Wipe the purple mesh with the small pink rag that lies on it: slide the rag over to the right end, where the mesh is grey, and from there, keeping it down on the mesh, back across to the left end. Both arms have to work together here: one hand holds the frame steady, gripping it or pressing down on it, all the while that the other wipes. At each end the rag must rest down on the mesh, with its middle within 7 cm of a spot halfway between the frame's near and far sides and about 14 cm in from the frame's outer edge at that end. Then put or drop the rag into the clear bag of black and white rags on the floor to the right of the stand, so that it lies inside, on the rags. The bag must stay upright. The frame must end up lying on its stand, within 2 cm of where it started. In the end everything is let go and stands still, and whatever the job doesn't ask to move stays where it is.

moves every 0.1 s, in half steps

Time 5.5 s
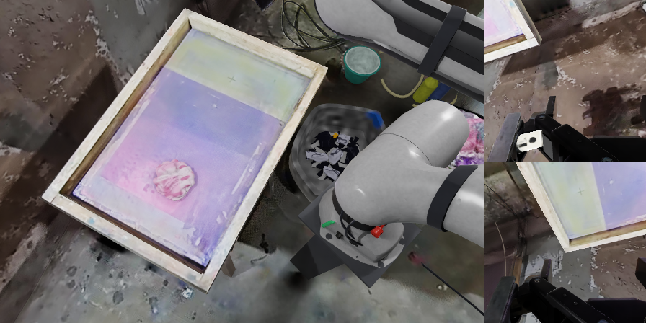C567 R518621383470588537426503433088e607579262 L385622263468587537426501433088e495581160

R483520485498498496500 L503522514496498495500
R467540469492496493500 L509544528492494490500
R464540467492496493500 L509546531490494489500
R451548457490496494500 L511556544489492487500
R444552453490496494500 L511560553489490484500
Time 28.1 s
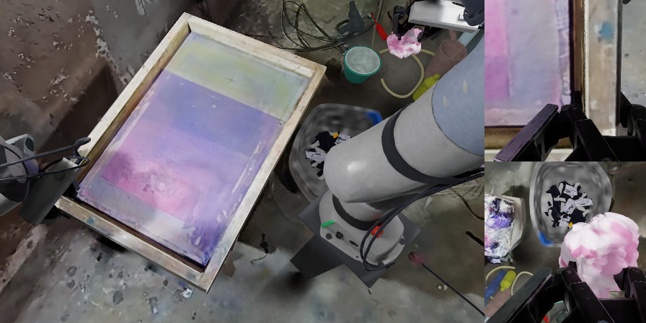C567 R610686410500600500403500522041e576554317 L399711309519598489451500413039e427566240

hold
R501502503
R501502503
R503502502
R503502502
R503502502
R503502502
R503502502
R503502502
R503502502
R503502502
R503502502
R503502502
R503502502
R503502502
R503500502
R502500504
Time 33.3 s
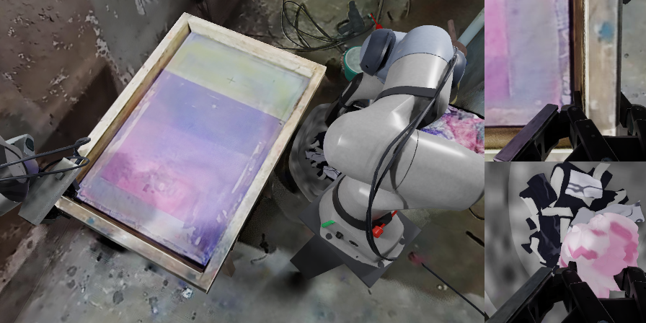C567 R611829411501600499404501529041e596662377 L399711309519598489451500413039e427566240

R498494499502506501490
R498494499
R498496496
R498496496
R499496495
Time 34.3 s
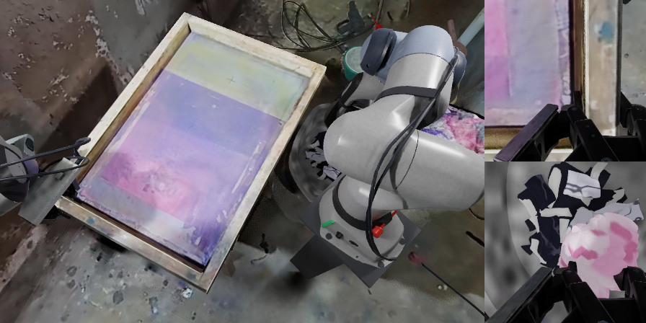C567 R611829411501600500405500531041e596662377 L399711309519598489451500413039e427566240

R502494501
R500496500
hold
hold
hold
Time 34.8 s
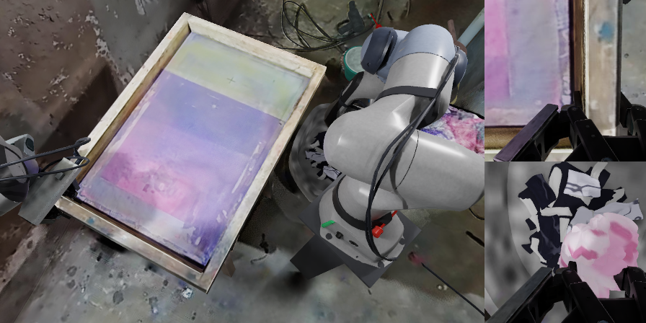C567 R611829411501600500405500531041e596661377 L399711309519598489451500413039e427566240

R498500499499500502540 L500502500502500501536
R500500500499500502540 L500502500502500501536
R500500500500500500540 L500502500502500501536
R500500500500500500539 L502500504502500501527
R500502500500500500527 L510498511503502499514
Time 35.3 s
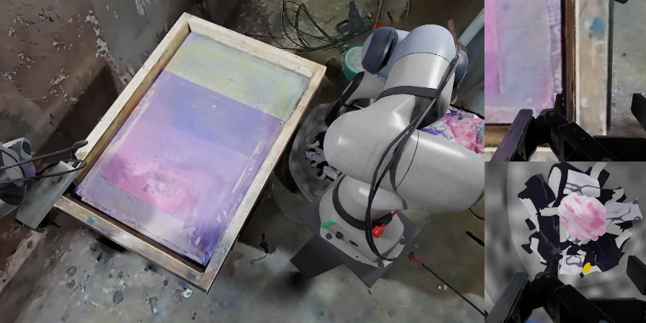C567 R611828411500600500405500531079e597661377 L398712308518598489452499412075e427566240

R500502500500500500515 L513496513
L513496513
L513496510
L508498507
L502498504
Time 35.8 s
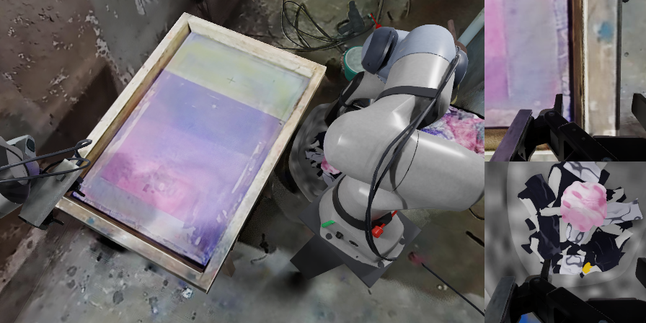C567 R611828411500600500405500531088e597661377 L399712309518598489451500413075e428565240

hold
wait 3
R500462500 L496458502
R500422500 L493418503
R500378500 L486374496
R499344497 L481342484
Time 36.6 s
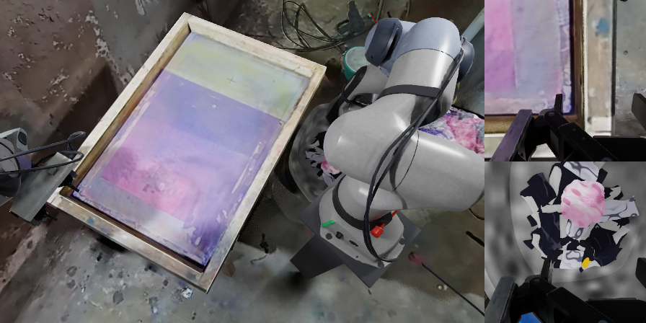C567 R612821412500600501405500531088e597655379 L397704311517598490451500413075e430564237

R497372493 L488370481
R495410488 L496414479
R495454485 L506460482
R494484487 L513492487
R496500491 L513502487499502495500
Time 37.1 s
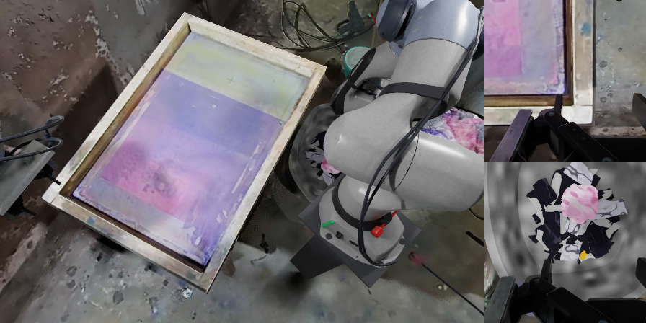C567 R611807411500600499405500531088e598639381 L395690310516598490451499413075e435559230

L512502488
L510498492
R501500505 L505496496
R501500505 L501494498
L498494499
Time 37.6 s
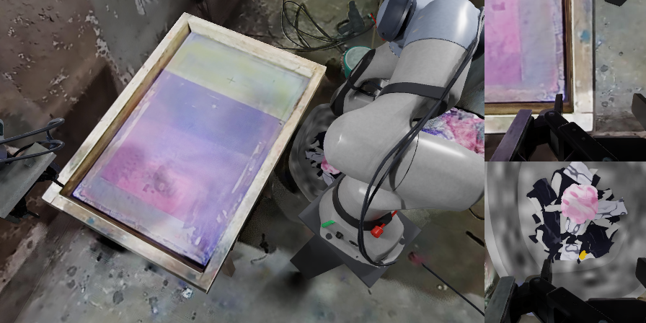C567 R611807411500600500405500531088e598639381 L396691308518598490451500413075e435559230

L498494499
L498494499
L498494499
L498494499
hold
hold
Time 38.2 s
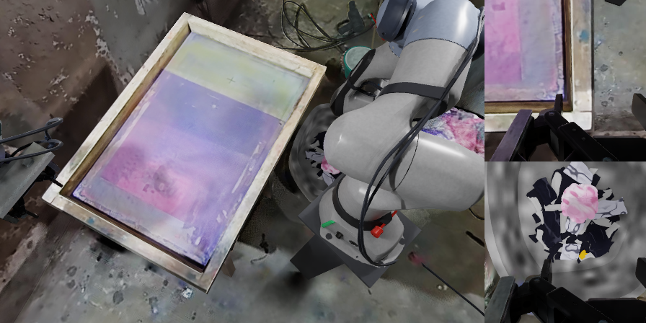C567 R611807411500600500405500531088e598639381 L396690308518598490451500413075e436559229

hold
hold
hold
hold
hold
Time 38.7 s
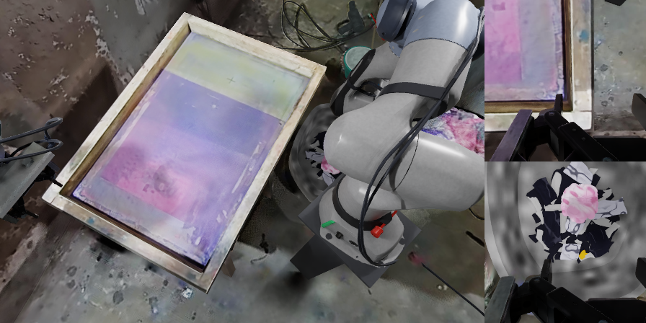C567 R611807411500600500405500531088e598639381 L396690308518598490451500413075e436559229

hold
hold
hold
hold
hold
